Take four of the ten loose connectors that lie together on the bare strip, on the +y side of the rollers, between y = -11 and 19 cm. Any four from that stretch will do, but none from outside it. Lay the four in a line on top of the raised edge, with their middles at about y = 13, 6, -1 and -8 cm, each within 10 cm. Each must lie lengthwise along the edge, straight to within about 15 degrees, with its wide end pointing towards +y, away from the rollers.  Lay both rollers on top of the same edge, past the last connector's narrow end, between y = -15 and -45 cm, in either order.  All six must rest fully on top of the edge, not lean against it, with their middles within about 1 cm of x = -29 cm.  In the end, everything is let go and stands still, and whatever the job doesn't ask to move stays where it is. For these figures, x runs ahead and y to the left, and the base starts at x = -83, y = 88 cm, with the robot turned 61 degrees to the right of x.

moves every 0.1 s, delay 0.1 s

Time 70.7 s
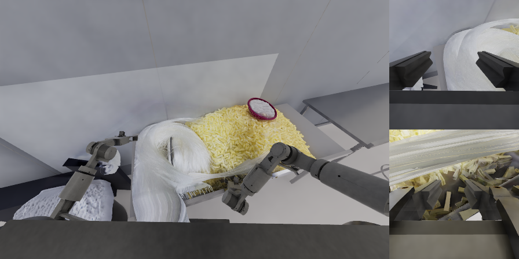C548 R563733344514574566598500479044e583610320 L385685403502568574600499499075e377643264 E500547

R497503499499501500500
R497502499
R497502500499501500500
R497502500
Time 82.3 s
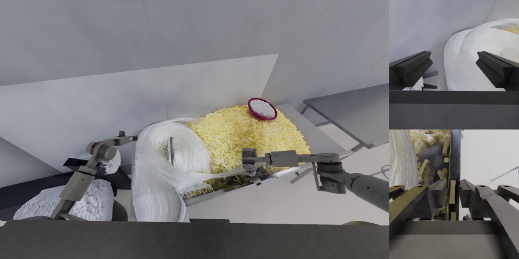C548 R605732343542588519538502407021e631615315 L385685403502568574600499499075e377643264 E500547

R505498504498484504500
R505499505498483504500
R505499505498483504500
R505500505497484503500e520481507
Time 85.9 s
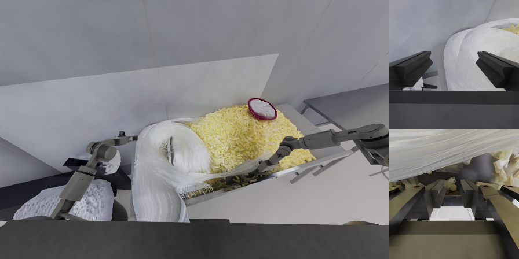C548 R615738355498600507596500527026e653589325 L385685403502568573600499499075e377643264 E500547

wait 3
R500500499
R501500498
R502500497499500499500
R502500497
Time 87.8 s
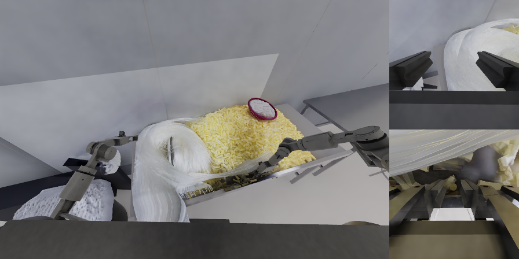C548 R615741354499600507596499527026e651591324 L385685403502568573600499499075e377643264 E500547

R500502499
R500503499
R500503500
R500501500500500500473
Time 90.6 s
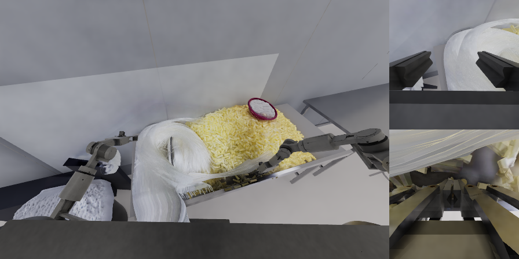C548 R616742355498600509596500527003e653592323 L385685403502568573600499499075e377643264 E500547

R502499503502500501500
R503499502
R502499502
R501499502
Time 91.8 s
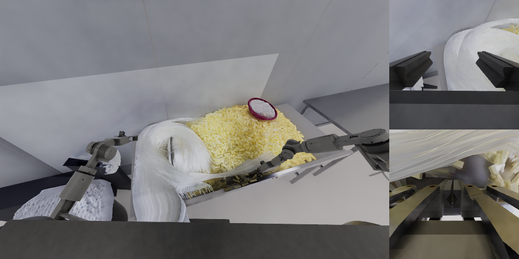C548 R618742358496599514596500527003e655592322 L385685403502568573600499499075e377643264 E500547

R502500503501500501500
hold
R501501500
R501501500
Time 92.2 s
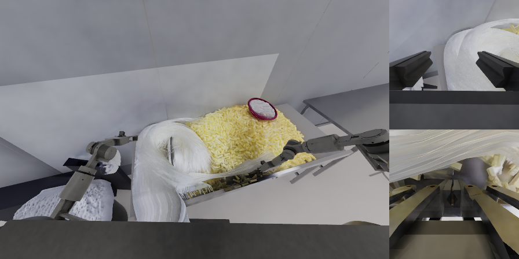C548 R619742359496599515596500528003e655592321 L385685403502568573600499499075e377643264 E500547

R500502500
R499502500
R500502500
R500502500
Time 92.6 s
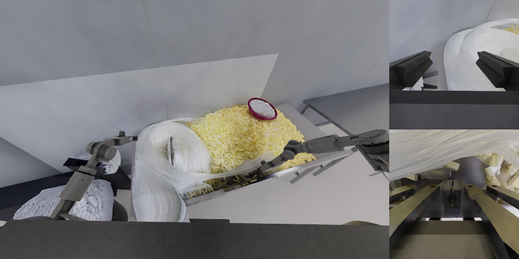C548 R620743359496599515596499527003e655592321 L385685403502568573600499499075e377643264 E500547

R500503500
R500503500
R500502500
R500502499
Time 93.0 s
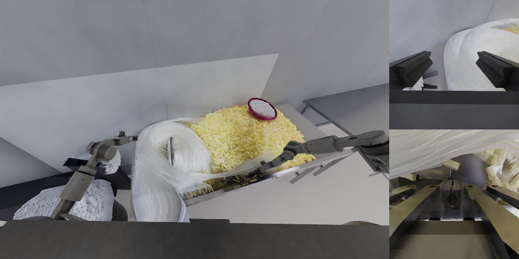C548 R620744359496599515596499527003e654593321 L385685403502568573600499499075e377643264 E500547

R500502499
R500502500
R499503500
R500503500
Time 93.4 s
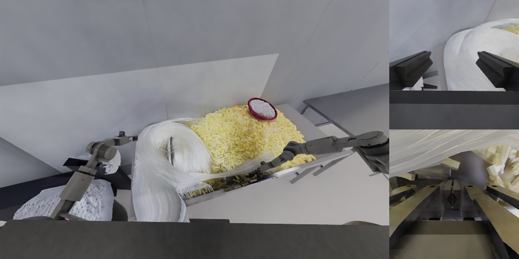C548 R620745359496599515596499527003e654594321 L385685403502568573600499499075e377643264 E500547

R500502500
R500500500
R500500500
R500499500
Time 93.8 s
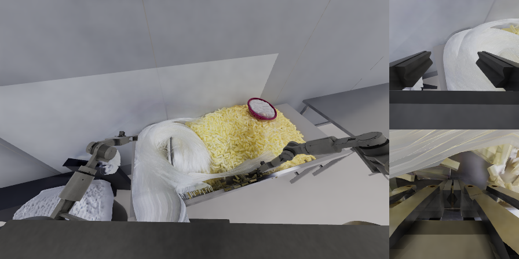C548 R620745359496599516596500527003e654594320 L385685403502568573600499499075e377643264 E500547

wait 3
R500500500
R501500503
R502500507
R503500505
R502500504
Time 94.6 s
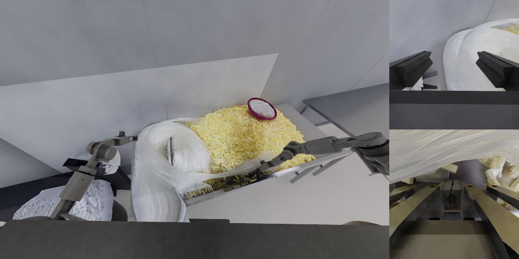C548 R620745361496599516596500527003e654595320 L385685403502568573600499499075e377643264 E500547

R502500506
R502500506
R501499502
R500497500
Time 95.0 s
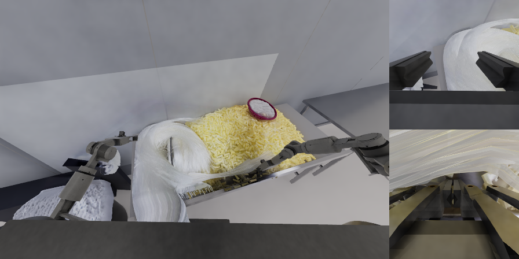C548 R621745363496599516596500527003e654595320 L385685403502568573600499499075e377643264 E500547

R500494500
R500492501
R500491499498500499524
R500491497496500499524
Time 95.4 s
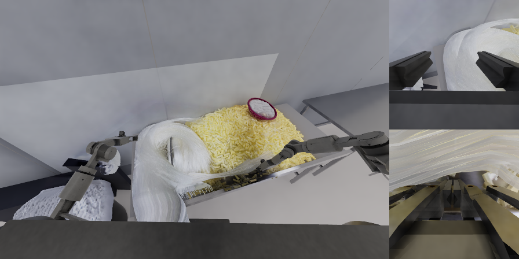C548 R620742362496599514596500527009e654593321 L385685403502568573600499499075e377643264 E500547

R499496499498500499517
R500501499
R500503500
R500503500
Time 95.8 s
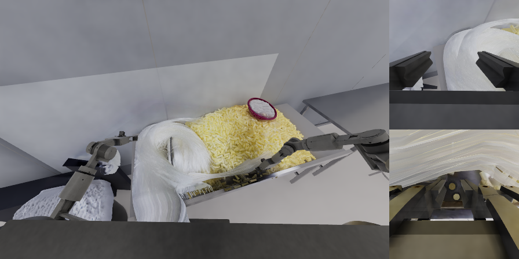C548 R621742362497599512596499527026e654592321 L385685403502568573600499499075e377643264 E500547

R500502500
hold
hold
hold
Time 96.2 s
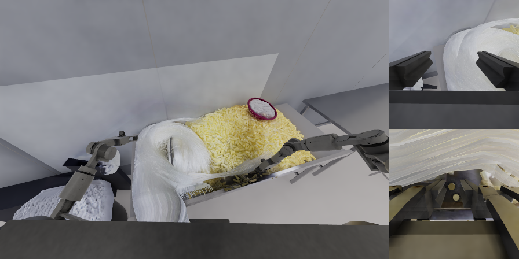C548 R621742362498599512596499527026e654593321 L385685403502568573600499499075e377643264 E500547

hold
R499501500500501501500
R498501501501502501500
R498501500
R499502501
R500503501
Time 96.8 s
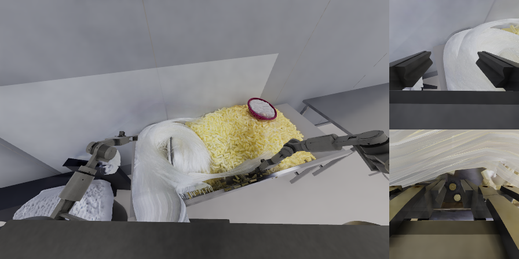C548 R621743362497599513597500525026e654593321 L385685403502568573600499499075e377643264 E500547

R499502501
R499503500
R500503500
R500503500
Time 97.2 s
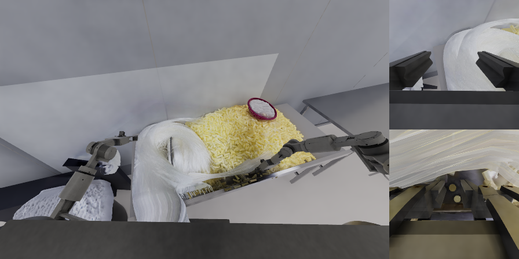C548 R621744362497599513597499526026e653594321 L385685403502568573600499499075e377643264 E500547

R500503500
R499503500
R500503499499501500494
R500500500500500500494
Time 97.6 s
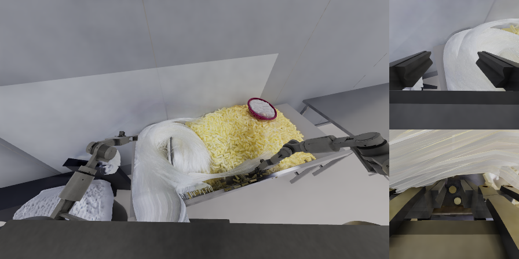C548 R620745363497599513597500525025e653595321 L385685403502568573600499499075e377643264 E500547

R500500500500500500495
R501500500
R500499499
R501498499
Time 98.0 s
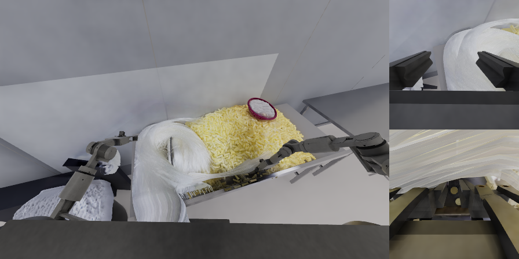C548 R620745363496599513597500525020e652595321 L385685403502568573600499499075e377643264 E500547

hold
hold
hold
hold
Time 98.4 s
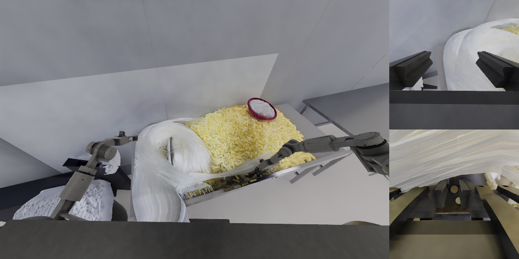C548 R620744362497599513597500525020e653595321 L385685403502568573600499499075e377643264 E500547

R500496500
R500492500
R501494500501493500500
R501497499501487500500
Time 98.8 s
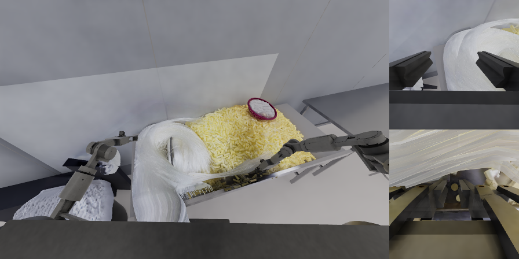C548 R620742362496599513596500529020e654593321 L385685403502568573600499499075e377643264 E500547

R502499498501489500500
R502499498501489501500
R501499498501486501500
R501499497500489501500
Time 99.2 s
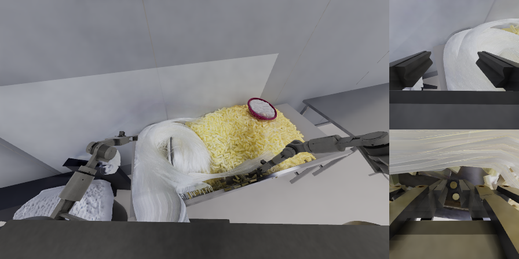C548 R621742360493599513587499549020e657593319 L385685403502568573600499499075e377643264 E500547

R501499497500489501500
R502499498501488500500
R502499498501489500500
R501501499500494501500
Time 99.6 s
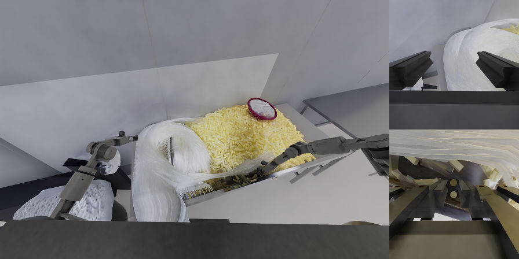C548 R621742359491599513577499564020e659594317 L385685403502568573600499499075e377643264 E500547

R500503499
R500502500
hold
hold
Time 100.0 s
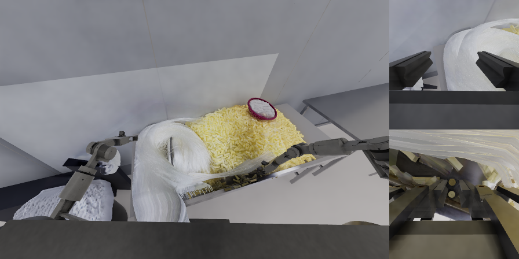C548 R622742360490599513577500564020e660594316 L385685403502568573600499499075e377643264 E500547

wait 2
R499501500
R498503500501500499500
R498502500
R499502500
R500503500
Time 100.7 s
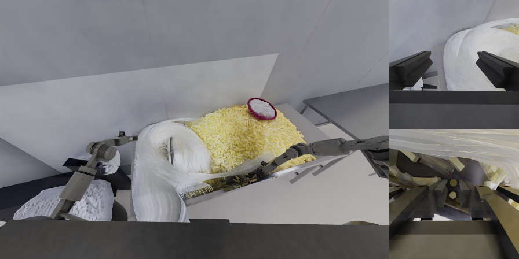C548 R622743360491599513577499564020e659595316 L385685403502568573600499499075e377643264 E500547

hold
R500502500
R500503500
R500502500
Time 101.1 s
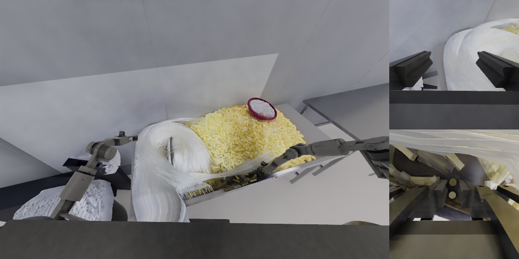C548 R622744359491599513577498564020e658595316 L385685403502568573600499499075e377643264 E500547

R500502500
R500503500
R500502500
R500502500
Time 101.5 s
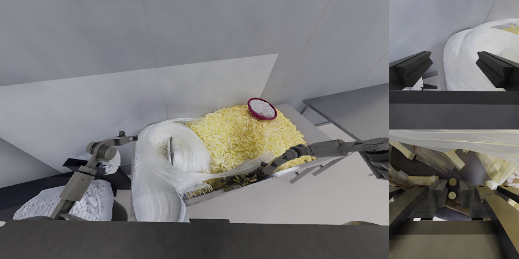C548 R622745359491599513577499564020e658596316 L385685403502568573600499499075e377643264 E500547

R500503500
R499502500
R499501500500500500479
R500500500500500500479
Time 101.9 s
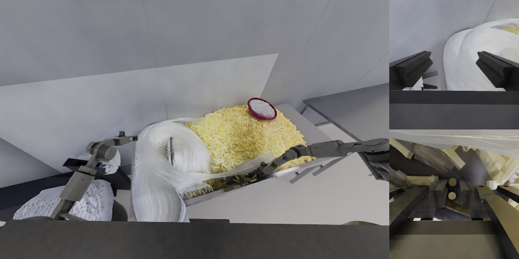C548 R622746360491599513577499564012e658597316 L385685403502568573600499499075e377643264 E500547

R500500500500500500488
R502501500500500500488
R500499500500500500488
hold
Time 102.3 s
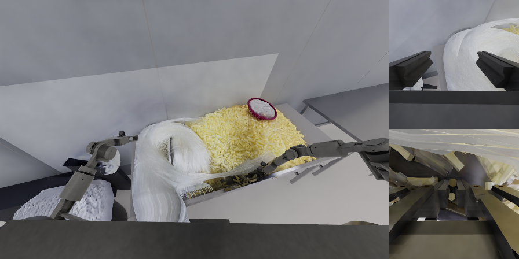C548 R622746360490599513577499564012e658597316 L385685403502568573600499499075e377643264 E500547

hold
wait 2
R500495500
R500490500
R501485498501504500490
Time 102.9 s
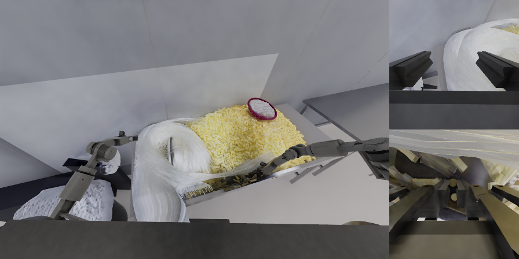C548 R621744359490599513577499564012e659594317 L385685403502568573600499499075e377643264 E500547

R502482495501508501490
R503482490501509500490
R505484485500511499490
R505490490500506499490
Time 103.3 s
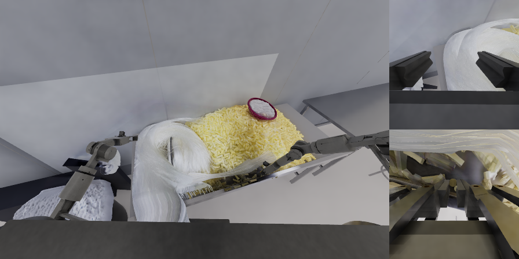C548 R621737354492599515587500550012e662588318 L385685403502568573600499499075e377643264 E500547

R502496494
R503498495500502500490
R502498494500503500490
R502499495
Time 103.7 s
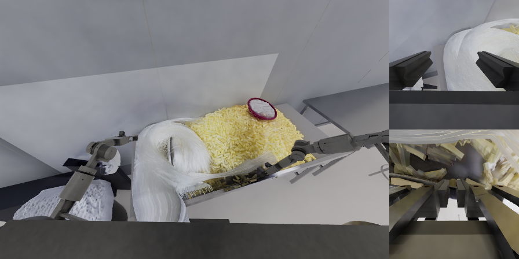C548 R623735352493599515589499546012e664586318 L385685403502568573600499499075e377643264 E500547

R502499496500501500490
R501499496500502500490
R501499496
R501500497500501500490
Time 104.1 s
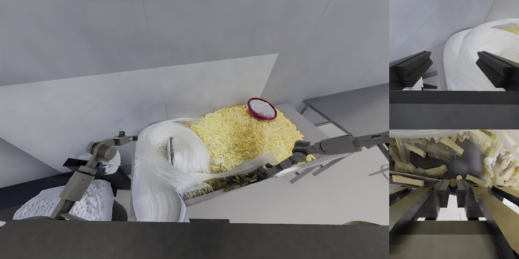C548 R623735350493599515589499545012e665585317 L385685403502568573600499499075e377643264 E500547

R501501498
R501501497500502500490
R501502497
R501502497500501500490
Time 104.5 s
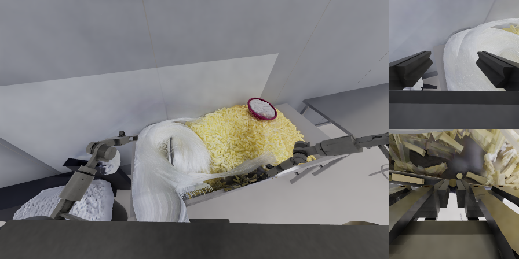C548 R624735349494599515591499542012e666586316 L385685403502568573600499499075e377643264 E500547

R501501497
R501501497500502500490
R500501497
R501502497500501500490
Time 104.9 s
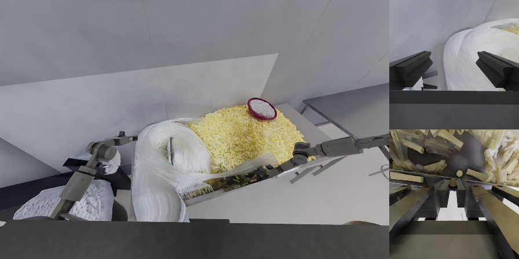C548 R624736348494599515591499540012e666586316 L385685403502568573600499499075e377643264 E500547

R501501497
R501501498
hold
hold
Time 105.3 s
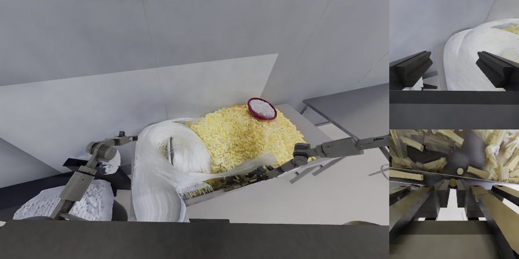C548 R624736347494599515592499540012e666587315 L385685403502568573600499499075e377643264 E500547

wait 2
R500503500499501500490
R500506500
R499504500499501500515
R499501499500500500515
R500500500500500500514
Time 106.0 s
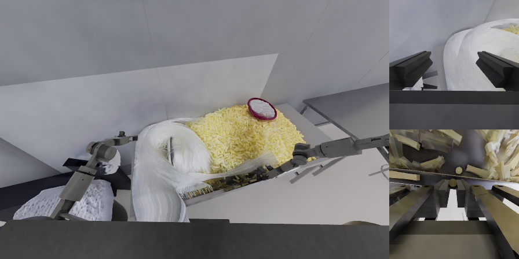C548 R625738347494599515592500538021e665587315 L385685403502568573600499499075e377643264 E500547

R500499500500500500505
R500494500
R500489500
R500488506498502499500
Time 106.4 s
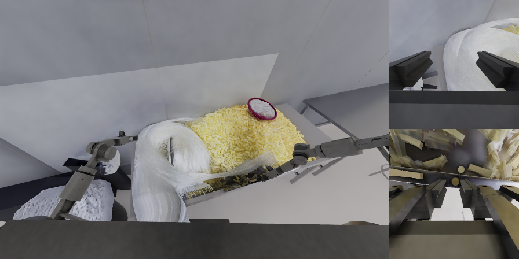C548 R624736346494599514592500539025e665586316 L385685403502568573600499499075e377643264 E500547

R500490513496505498500
R498495514497505499500
R498501511498504500500
R499503508498503499500
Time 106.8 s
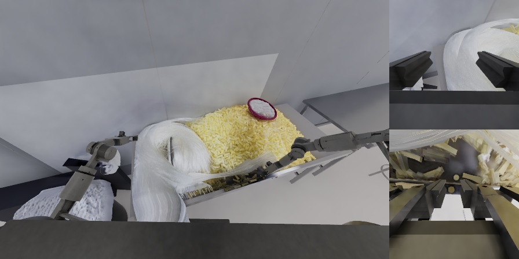C548 R624733352496599511594500533025e664585318 L385685403502568573600499499075e377643264 E500547

R499503507498503499500
R498502507498502500500
R499501504
R499503503499502500500
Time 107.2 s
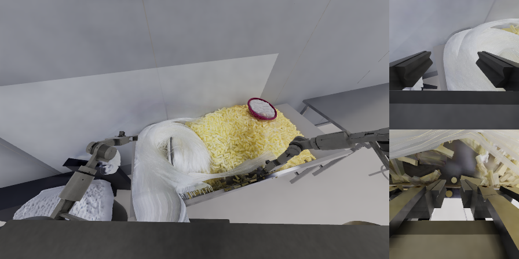C548 R625735354498600508595500531025e661586320 L385685403502568573600499499075e377643264 E500547

R500504503
R500504502499501499500
R500504502
R499503502499501500500
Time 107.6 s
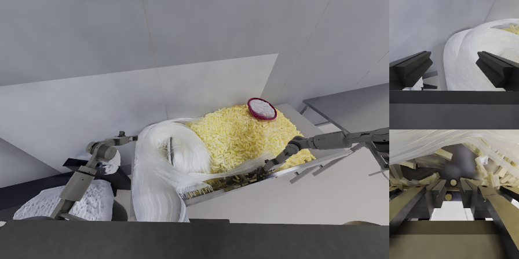C548 R624736356499600507596499529025e659588320 L385685403502568573600499499075e377643264 E500547

R499503502
R499503502
R500503501500501500500
R500502502
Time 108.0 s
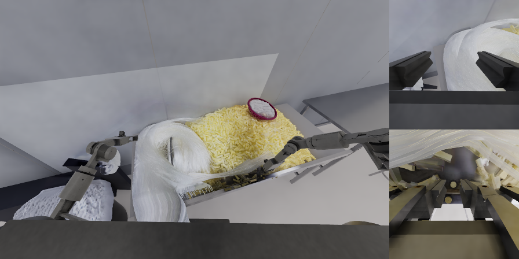C548 R625738356499600506596499528025e658589320 L385685403502568573600499499075e377643264 E500547

R499502502499501500500
R500502501
R500503500
R500503500
